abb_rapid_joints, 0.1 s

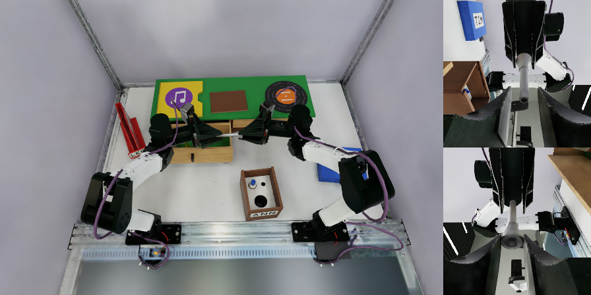R joints 21 87 45 43 -61 89, 277 -25 254, 15 99 0, -1 0 -100, 27. L joints -16 79 38 39 57 -87, 274 57 254, 28 -96 -1, 0 -1 100, 32. Camera -178 35 956, 50 1 -87, -1 -100 -2
T_ROB_R: MoveAbsJ [20.8,87.5,44.6,42.8,-60.7,89.0], vmax, fine, tool0;
T_ROB_R: g_MoveTo 26.5;
T_ROB_L: MoveAbsJ [-16.1,78.9,38.5,38.7,57.3,-87.1], vmax, fine, tool0;
T_ROB_L: g_MoveTo 31.8;

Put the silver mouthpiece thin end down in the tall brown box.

T_ROB_R: MoveAbsJ [20.5,87.2,44.5,42.4,-62.0,88.7], vmax, fine, tool0;
T_ROB_R: g_MoveTo 0.0;
T_ROB_L: MoveAbsJ [-15.3,78.9,38.7,33.8,61.5,-83.9], vmax, fine, tool0;
